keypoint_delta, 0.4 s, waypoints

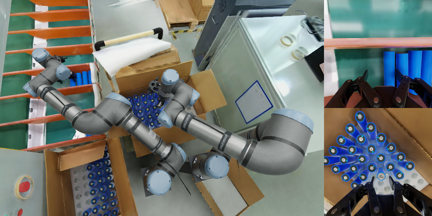R 103 895 368, -1 100 -1, 47 1 88, 50. L -552 1030 560, 2 100 6, 97 -3 23, 88. Camera 1083, 11 93 35, 99 -11 0

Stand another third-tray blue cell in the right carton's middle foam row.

R500500500502500504498499496 L500500500460501491538499510
